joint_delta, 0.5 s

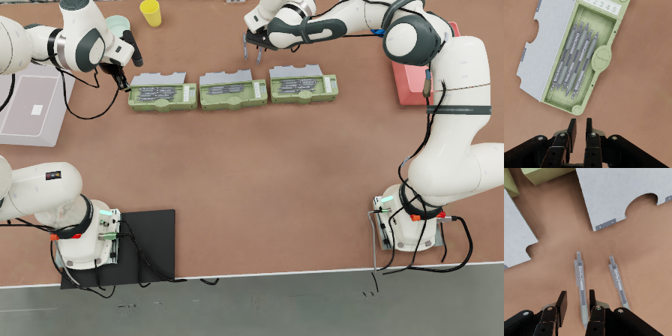R joints 7 58 36 -76 -43 133 -108, 657 -89 62, 16 11 -98, 29 95 15, 30. L joints 11 -5 -29 -146 -3 142 52, 430 394 156, 0 0 -100, -93 -36 0, 16. Camera -247 -3 1105, 35 -2 -94, -5 -100 0

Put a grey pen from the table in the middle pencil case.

R521550492557488496452499 L501505499505501499502501
